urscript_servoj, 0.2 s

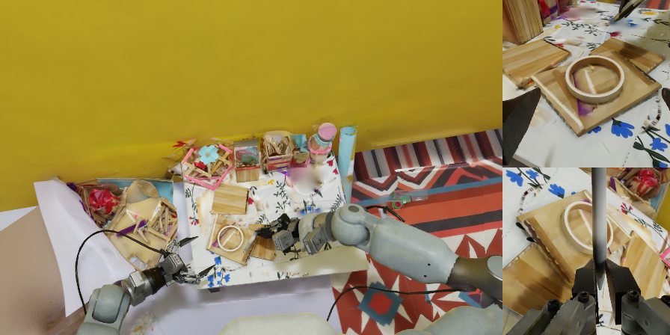R joints -17 34 -50 107 0 5 -29, 378 -3 86, 15 76 -63, 77 31 56, 10. L joints 91 -47 -29 -101 -24 -8 47, 340 148 73, 47 -82 -33, -87 -50 2, 95. Camera 77 25 1377, 36 -2 -93, -7 -100 -1
servoj([-0.2958, 0.5965, -0.8783, 1.8601, 0.0067, 0.0913, -0.5105]) # right
rq_move(230) # right
servoj([1.5960, -0.8121, -0.4976, -1.7679, -0.4204, -0.1483, 0.8126]) # left
rq_move(17) # left

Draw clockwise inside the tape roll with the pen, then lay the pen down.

servoj([-0.2428, 0.5697, -0.8930, 1.9179, -0.1178, 0.0599, -0.5618]) # right
rq_move(255) # right
servoj([1.5935, -0.8136, -0.5005, -1.7725, -0.4219, -0.1539, 0.8120]) # left
rq_move(15) # left
